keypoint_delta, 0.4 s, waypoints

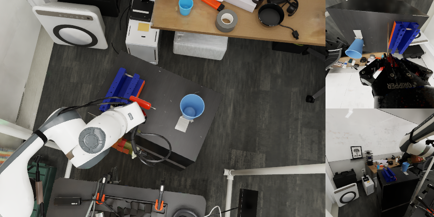R -95 1054 255, 24 86 46, -92 5 40, 16. Camera 1257, 0 97 23, 100 0 0

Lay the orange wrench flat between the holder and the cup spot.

R550560570425535386453532374
